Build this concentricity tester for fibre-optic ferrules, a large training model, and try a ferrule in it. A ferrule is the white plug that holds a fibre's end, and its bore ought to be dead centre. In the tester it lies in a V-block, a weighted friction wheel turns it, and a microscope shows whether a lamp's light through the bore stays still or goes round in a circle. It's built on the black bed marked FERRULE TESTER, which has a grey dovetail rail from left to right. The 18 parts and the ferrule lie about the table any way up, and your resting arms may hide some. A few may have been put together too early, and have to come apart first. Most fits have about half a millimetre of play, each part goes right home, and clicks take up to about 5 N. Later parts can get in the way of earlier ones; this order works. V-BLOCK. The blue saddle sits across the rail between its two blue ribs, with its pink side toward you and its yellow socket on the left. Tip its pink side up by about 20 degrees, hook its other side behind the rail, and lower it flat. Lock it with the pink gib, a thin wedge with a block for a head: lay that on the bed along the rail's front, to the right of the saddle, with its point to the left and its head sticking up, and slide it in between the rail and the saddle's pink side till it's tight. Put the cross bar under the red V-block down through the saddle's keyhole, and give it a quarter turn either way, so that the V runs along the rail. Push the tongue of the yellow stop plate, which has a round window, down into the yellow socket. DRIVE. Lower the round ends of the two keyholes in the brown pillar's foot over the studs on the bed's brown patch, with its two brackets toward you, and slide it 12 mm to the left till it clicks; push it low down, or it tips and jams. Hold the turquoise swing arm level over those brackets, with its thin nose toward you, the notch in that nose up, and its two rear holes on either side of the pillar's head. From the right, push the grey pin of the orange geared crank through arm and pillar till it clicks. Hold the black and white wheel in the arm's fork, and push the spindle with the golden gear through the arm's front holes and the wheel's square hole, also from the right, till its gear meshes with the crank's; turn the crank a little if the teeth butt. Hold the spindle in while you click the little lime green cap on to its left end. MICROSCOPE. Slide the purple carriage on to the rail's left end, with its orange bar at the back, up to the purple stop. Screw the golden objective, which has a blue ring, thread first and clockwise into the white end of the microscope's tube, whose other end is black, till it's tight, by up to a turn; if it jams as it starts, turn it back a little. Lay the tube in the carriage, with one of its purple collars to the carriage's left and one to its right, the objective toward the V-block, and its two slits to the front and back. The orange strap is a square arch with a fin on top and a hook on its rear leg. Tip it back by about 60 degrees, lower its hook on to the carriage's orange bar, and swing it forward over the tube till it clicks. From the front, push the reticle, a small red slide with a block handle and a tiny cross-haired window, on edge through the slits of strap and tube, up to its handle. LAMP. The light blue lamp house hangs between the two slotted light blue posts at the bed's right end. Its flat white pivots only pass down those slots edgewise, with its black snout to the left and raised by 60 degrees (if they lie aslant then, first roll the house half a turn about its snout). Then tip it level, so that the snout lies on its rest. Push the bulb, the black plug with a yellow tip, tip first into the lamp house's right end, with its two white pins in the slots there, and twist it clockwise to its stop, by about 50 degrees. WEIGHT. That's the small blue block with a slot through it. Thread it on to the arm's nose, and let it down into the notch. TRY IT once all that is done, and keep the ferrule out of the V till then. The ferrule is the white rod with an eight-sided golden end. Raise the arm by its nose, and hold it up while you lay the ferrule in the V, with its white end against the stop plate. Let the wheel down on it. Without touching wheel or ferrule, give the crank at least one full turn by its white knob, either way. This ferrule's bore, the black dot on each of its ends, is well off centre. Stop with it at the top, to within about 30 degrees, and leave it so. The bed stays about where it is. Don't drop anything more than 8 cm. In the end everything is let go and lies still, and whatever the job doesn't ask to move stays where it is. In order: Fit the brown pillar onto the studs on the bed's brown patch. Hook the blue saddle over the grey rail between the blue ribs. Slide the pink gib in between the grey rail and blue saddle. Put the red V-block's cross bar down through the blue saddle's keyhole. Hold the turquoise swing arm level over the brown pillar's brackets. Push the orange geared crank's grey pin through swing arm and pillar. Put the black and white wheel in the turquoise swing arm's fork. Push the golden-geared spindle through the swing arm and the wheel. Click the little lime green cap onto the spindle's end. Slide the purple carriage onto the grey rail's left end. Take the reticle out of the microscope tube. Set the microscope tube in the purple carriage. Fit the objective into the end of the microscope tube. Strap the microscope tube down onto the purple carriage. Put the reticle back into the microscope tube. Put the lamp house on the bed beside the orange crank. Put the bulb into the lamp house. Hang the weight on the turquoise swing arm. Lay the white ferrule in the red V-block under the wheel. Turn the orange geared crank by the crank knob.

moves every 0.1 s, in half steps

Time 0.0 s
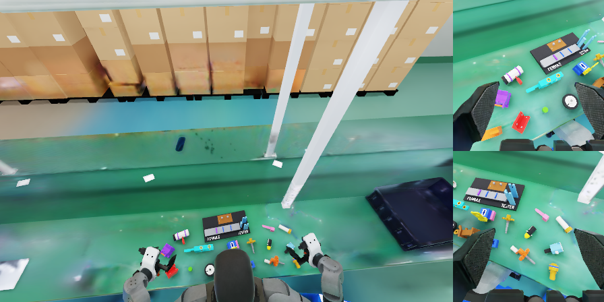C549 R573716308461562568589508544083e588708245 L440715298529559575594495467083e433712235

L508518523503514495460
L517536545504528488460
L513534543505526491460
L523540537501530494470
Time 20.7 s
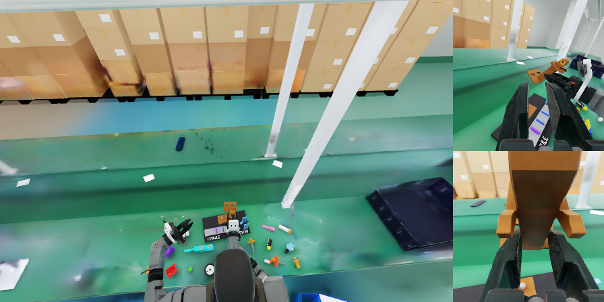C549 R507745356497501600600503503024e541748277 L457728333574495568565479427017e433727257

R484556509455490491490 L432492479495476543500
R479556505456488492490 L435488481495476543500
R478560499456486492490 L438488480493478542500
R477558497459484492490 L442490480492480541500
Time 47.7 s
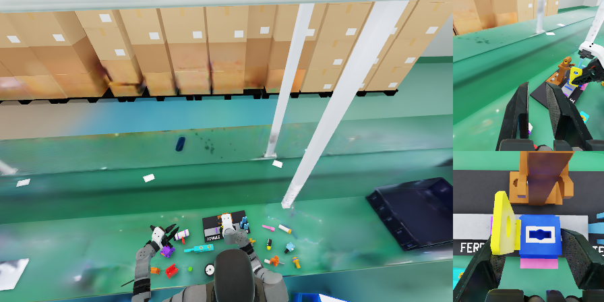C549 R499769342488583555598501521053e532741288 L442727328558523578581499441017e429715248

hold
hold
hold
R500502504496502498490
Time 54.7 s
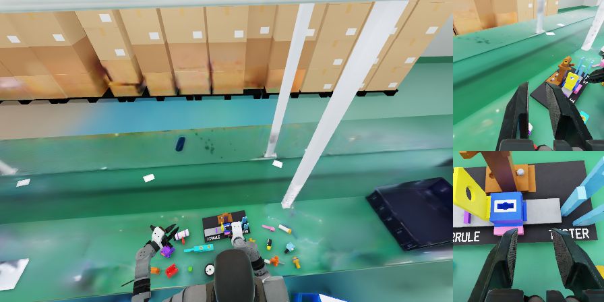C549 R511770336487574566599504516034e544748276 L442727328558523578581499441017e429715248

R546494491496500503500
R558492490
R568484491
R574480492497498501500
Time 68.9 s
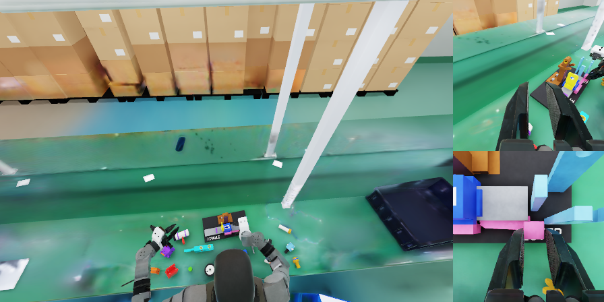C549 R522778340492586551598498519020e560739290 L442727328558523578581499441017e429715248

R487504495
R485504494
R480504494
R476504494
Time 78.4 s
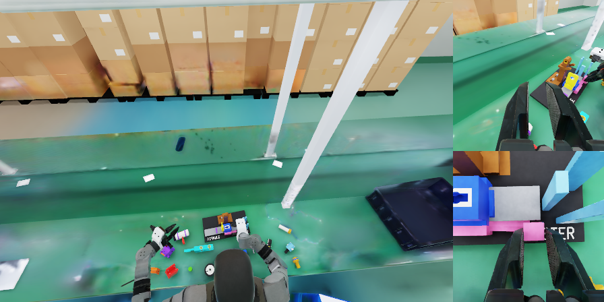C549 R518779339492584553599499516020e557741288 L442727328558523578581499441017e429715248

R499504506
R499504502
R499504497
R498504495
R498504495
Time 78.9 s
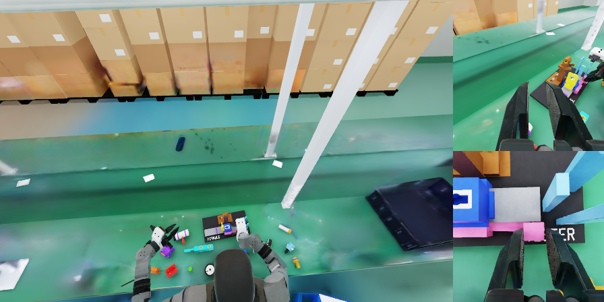C549 R518779339492584553599499516020e557741289 L442727328558523578581499441017e429715248

R499504497
R499504497
R500504496
R500504496
R499504497
R499504497
R497502496
R493502496
R488502496
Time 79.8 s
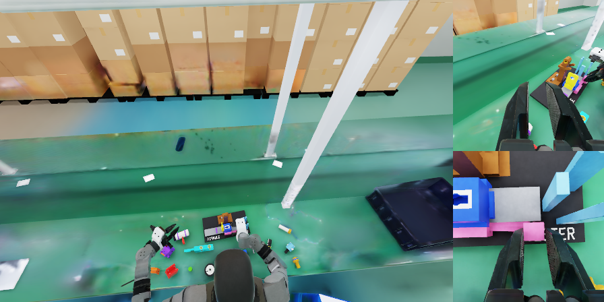C549 R518779339493584554599499515020e557741289 L442727328558523578581499441017e429715248

R484502496
R484502496
R500500500500500500490
hold
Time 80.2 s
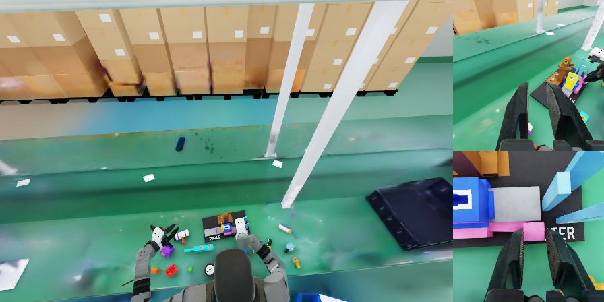C549 R518779339495584554599497514020e556741289 L442727328558523578581499441017e429715248

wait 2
R498502499
R499506497498496504490
R499504497498496504490
R497504496
R493504496
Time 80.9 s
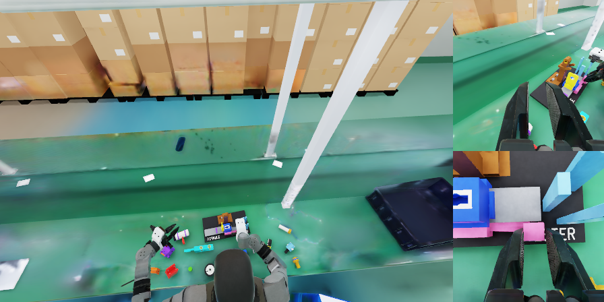C549 R518779339493584554599498515020e557741289 L442727328558523578581499441017e429715248

R489504494
R489504494
R485504494
R480504494
R479504493
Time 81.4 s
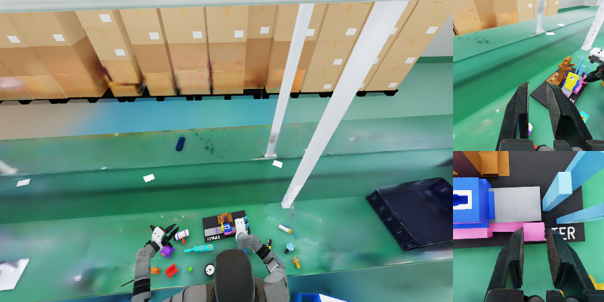C549 R518779339496584554599496514021e556741289 L442727328558523578581499441017e429715248

R476502494
R500500500500500500490
R500500500
hold
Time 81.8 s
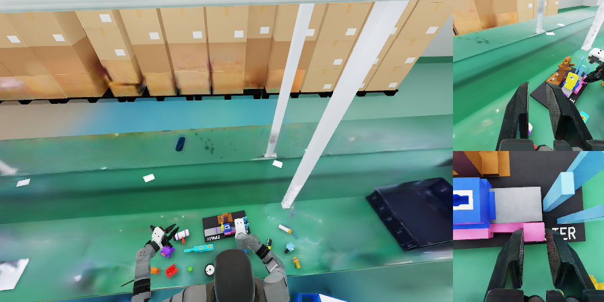C549 R518779339496584554599495514021e555741289 L442727328558523578581499441017e429715248

hold
hold
R499502497498496504490
R502502496499494506490
R499502497499494506490
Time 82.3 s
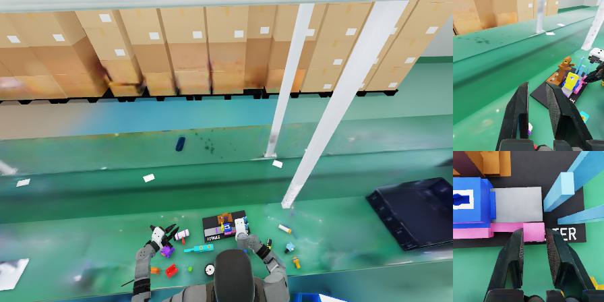C549 R518779339494584554599497515020e556741289 L442727328558523578581499441017e429715248

R499500497
R495502497
R491502495
R491502495
R488502496
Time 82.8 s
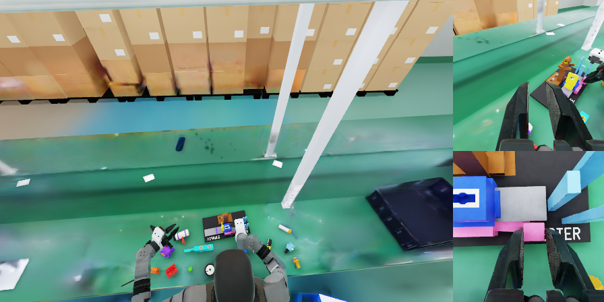C549 R517779339492584554599499516020e556741289 L442727328558523578581499441017e429715248

R488502496
R488502496
R490502497
R488502496
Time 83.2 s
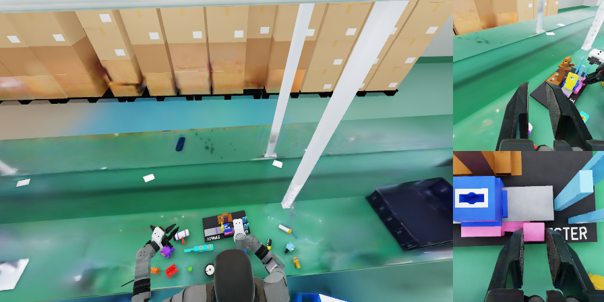C549 R515779339492584554599499516020e554741289 L442727328558523578581499441017e429715248

R490502497
R488502496500498500490
R487502495498496504490
R487500495
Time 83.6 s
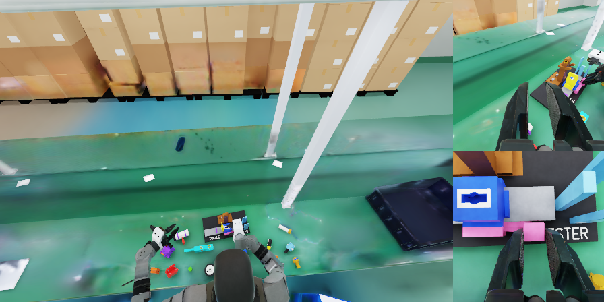C549 R514779338493584554599498516020e554742289 L442727328558523578581499441017e429715248

R488502493
R488502496
R490500497
R493500496
R493500496
R492500498
R493500496
R496500498
R498500499500500500490
R498500499500500500514
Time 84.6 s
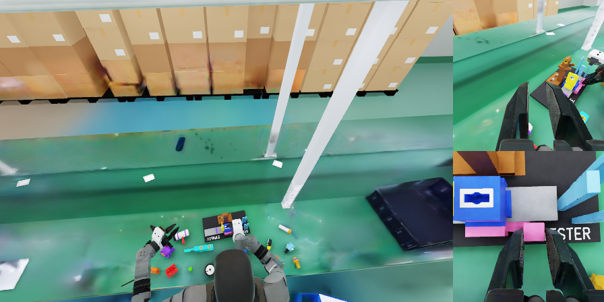C549 R514779338492584554599499516020e554742289 L442727328558523578581499441017e429715248

R498500499500500500511
R498500499500500500509
R506500501
R508500502
R505500503
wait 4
R501488494
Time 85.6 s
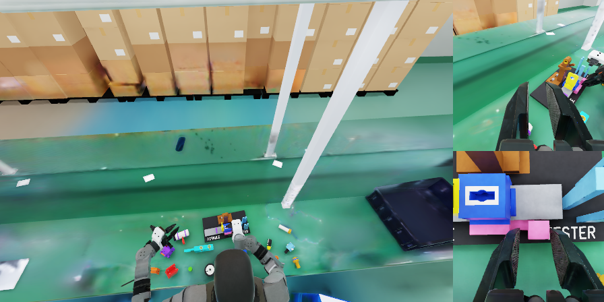C549 R513779338491584554599500517030e553742289 L442727328558523578581499441017e429715248

R501478485
R501468478
R502468476
R503470474496496507500
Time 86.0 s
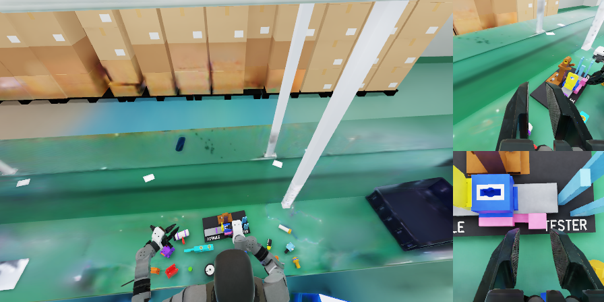C549 R513774335491584554599500516030e555742288 L442727328558523578581499441017e429715248

R505474473493492512500
R514478474491480516470
R522480476491468516470
R519498485491466513483
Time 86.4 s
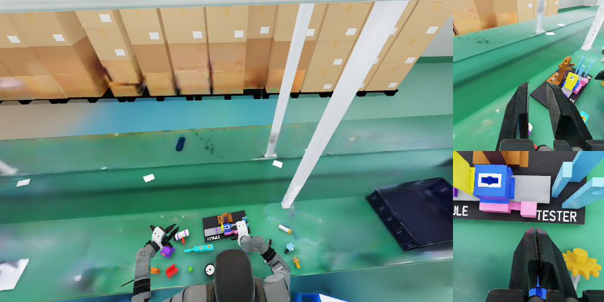C549 R517771332480585549596507527000e561740287 L442727328558523578581499441017e429715248

R510514494491468509500
R508524502493478505500
R517522514498488499500
R513520518
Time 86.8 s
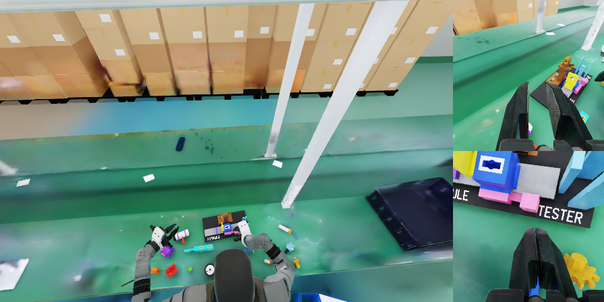C549 R518774332471586542591512539000e565738287 L442727328558523578581499441017e429715248

R508518523
R504520522
R502520522
R501514514
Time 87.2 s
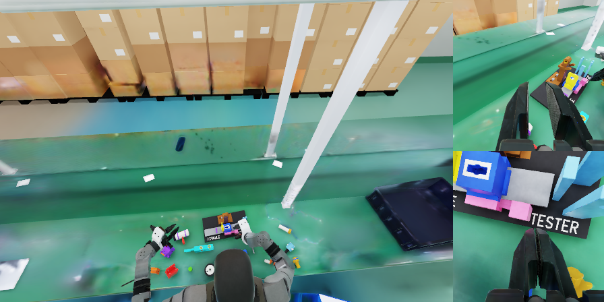C549 R519777335471586542591511539000e564737289 L442727328558523578581499441017e429715248

R501512512
R499510511
R500510513
R501508507
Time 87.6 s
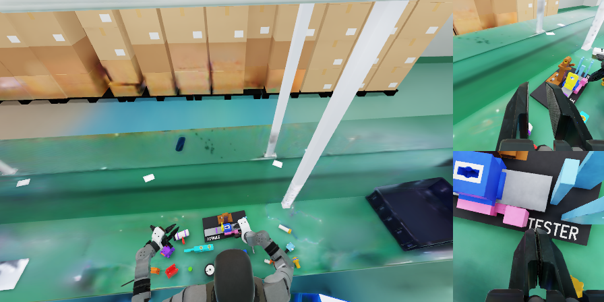C549 R519779337472586542591511539000e564737290 L442727328558523578581499441017e429715248

R501508507
R500506509
R501508512
R499508511
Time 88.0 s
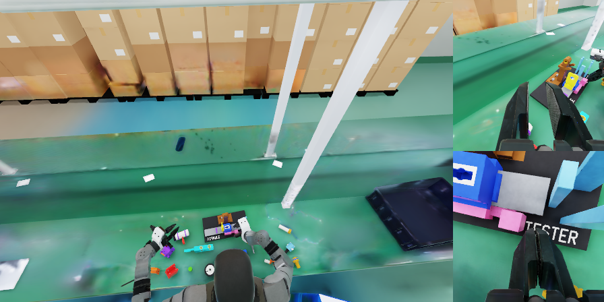C549 R519781338472586542591511539000e563737290 L442727328558523578581499441017e429715248

R499506506
R500502504
hold
hold
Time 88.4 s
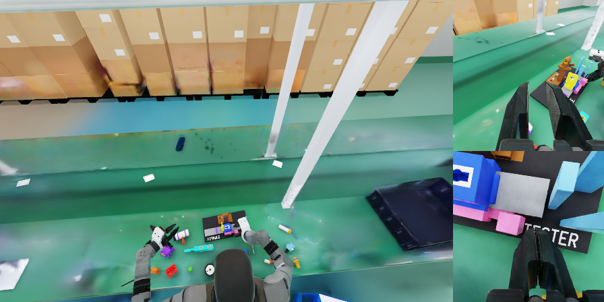C549 R519781338472586542591511539000e563737291 L442727328558523578581499441017e429715248

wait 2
R496500500
R492500498
R489500499502500501500
R491500500
R488500498
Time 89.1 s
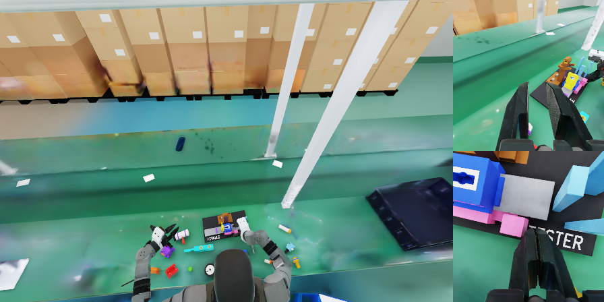C549 R518781339472586543592511539000e562737291 L442727328558523578581499441017e429715248

R484500496
R480500496
R478500495
R478500495
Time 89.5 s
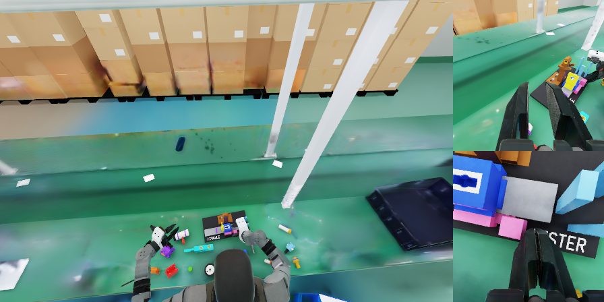C549 R516781339474586544592509538000e561738291 L442727328558523578581499441017e429715248

R476500494
R476498489499496506500
R476496485498494508500
R473494483497492510500
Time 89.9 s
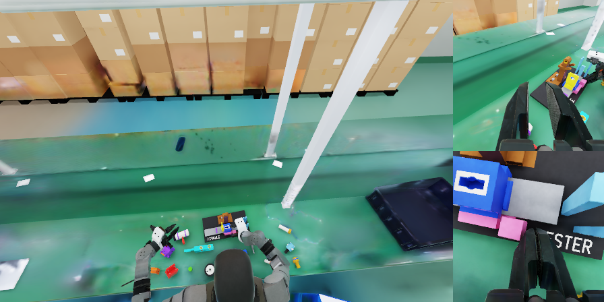C549 R515781339474586544592509538000e560738291 L442727328558523578581499441017e429715248

R471494482494492511500
R472496485494492511500
R474496486495494509500
R482498491496496507500
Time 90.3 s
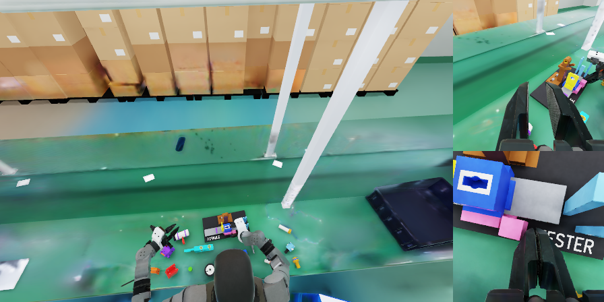C549 R515781338473586544592509538000e560738291 L442727328558523578581499441017e429715248

R490498493498498504500
R497500496499498502500
R499500497
R501500498
R505500498
R507500499
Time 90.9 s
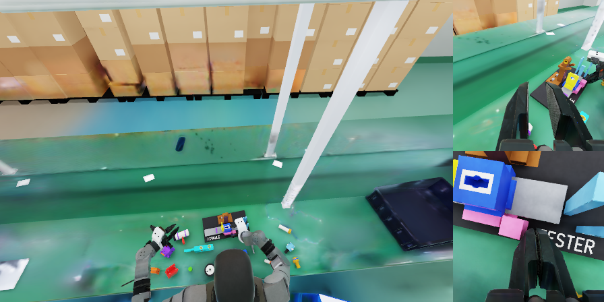C549 R515781338471586543591511539000e560738291 L442727328558523578581499441017e429715248

R509494496
R511488492
R509488491
R505492496
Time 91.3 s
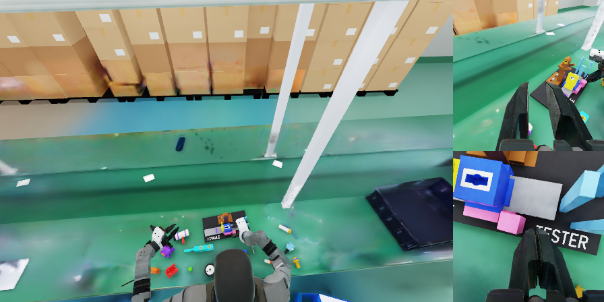C549 R516780338471585543591511540000e562737290 L442727328558523578581499441017e429715248

R502498496
hold
hold
R509490500
R515480501502500501500
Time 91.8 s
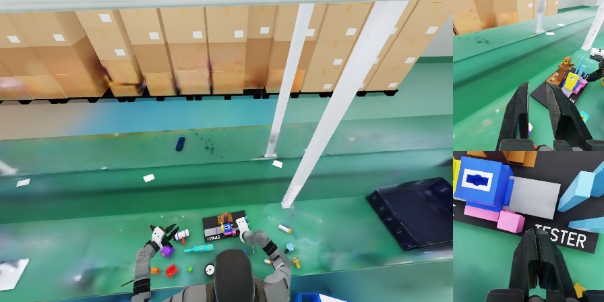C549 R517779338471585543591511540000e562737290 L442727328558523578581499441017e429715248

R509472496506496501518
R498468487509494500518
R490468481511494501514
R490468481512494499500
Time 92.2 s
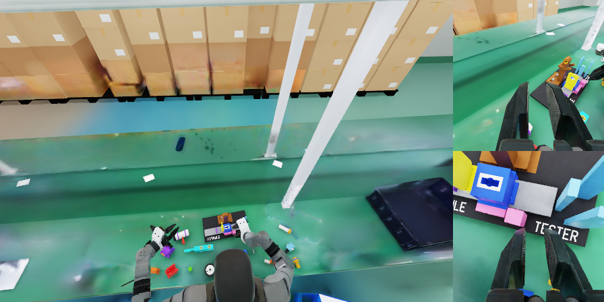C549 R517774336469583547590509543018e564737289 L442727328558523578581499441017e429715248

R492466482513494500500
R490462481516494500500
R487448473521494502500
R481436467529494504500
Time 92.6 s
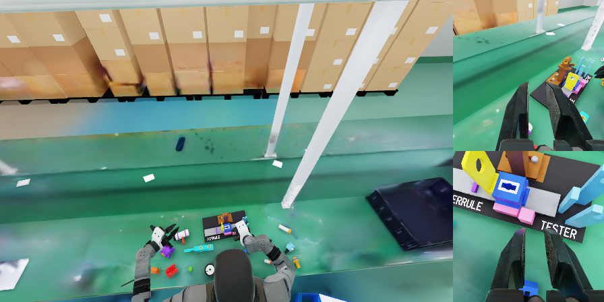C549 R515766332467577554588504547018e565738287 L442727328558523578581499441017e429715248

R472424471534500514500
R465420481534506521500
R451434507526516528500
R444452531520522531500
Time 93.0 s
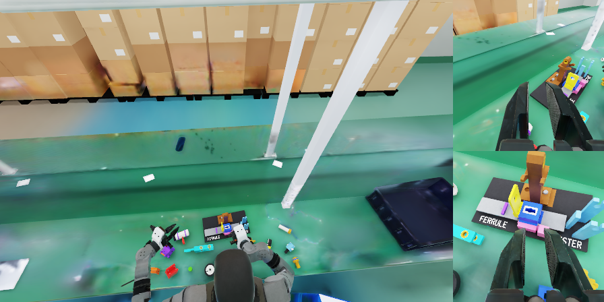C549 R507754330460562568589509544018e562741284 L442727328558523578581499441017e429715248

R442488539510526519500
R451510537506524506500
R458522527502520496500
R468526517506520489500
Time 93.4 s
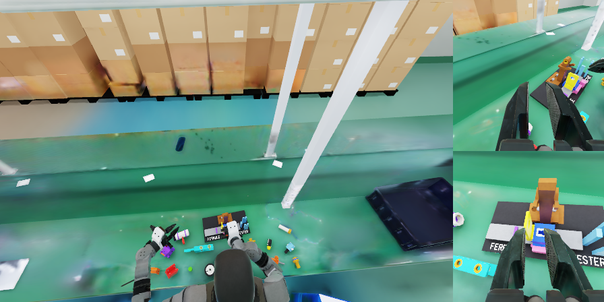C549 R499754336467557575594512532018e551744285 L442727328558523578581499441017e429715248

R474526511510520485500
R479520505512518486500
R483514502516514488500
R482508499516512491500
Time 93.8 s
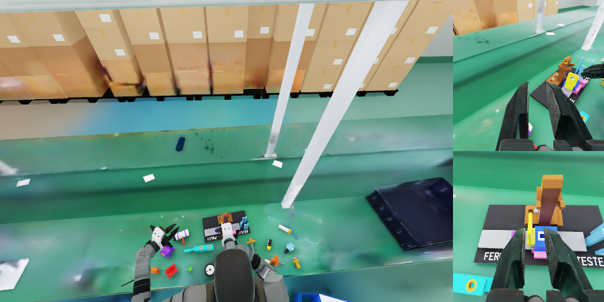C549 R496757338479554582597504523018e545745284 L442727328558523578581499441017e429715248

R486504497513506493500
R490506497506502497500
R496510495
R496514495
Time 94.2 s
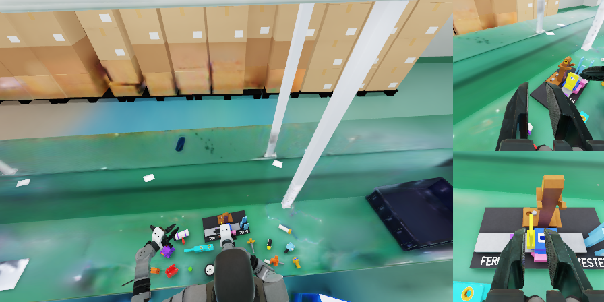C549 R495758338483551584598501520018e544746283 L442727328558523578581499441017e429715248

R496516495
R493514496
R494510494
R494504494
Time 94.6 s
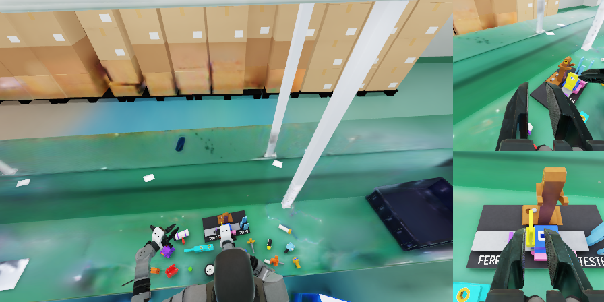C549 R495760338483551584598500520018e544746283 L442727328558523578581499441017e429715248

R494502494
R496500495
R494500494
R494500494
R495500497
R496500498
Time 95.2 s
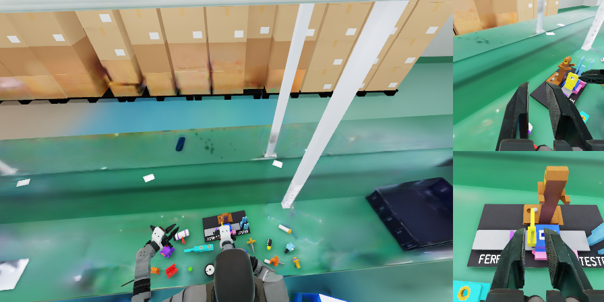C549 R495760337483551584598500520018e544746282 L442727328558523578581499441017e429715248

hold
hold
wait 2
R498502508
R494504515497500501500
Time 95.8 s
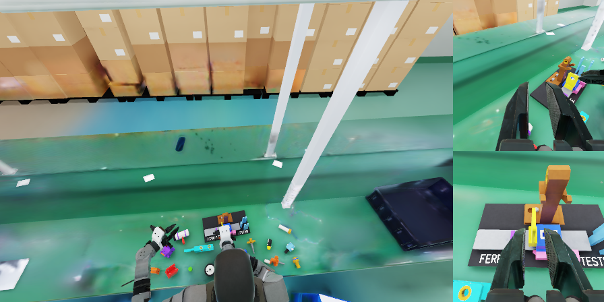C549 R494761338482551584598500521018e544746283 L442727328558523578581499441017e429715248

R495506522
R497508523
R497510519
R498506512
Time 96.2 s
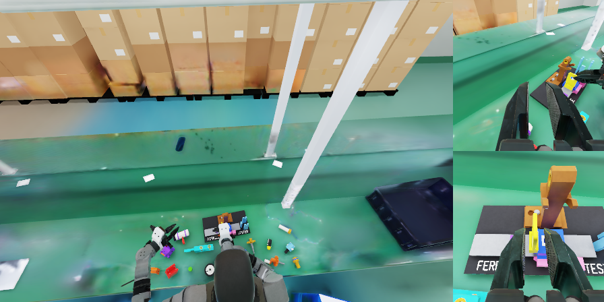C549 R493762341482552583598500521018e543745284 L442727328558523578581499441017e429715248

R498502512
R499502515
R499502515
R499502515
